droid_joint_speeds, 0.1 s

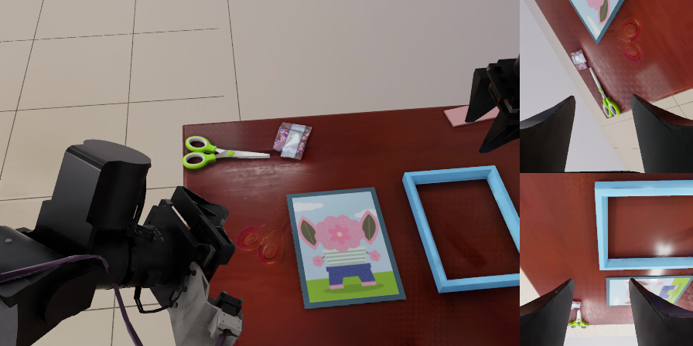R joints -14 118 105 -78 0 76, 379 -321 106, -3 0 -100, -100 0 3, 53. L joints -34 61 33 -16 25 103, 242 51 122, 31 -71 -63, -40 51 -76, 53. Camera -85 27 653, 61 -6 -79, -10 -100 0

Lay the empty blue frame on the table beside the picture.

[-0.01, -0.01, 0.00, 0.00, 0.00, 0.00, 0.38, 0.00, 0.00, 0.00, 0.00, 0.00, 0.00, 0.37]
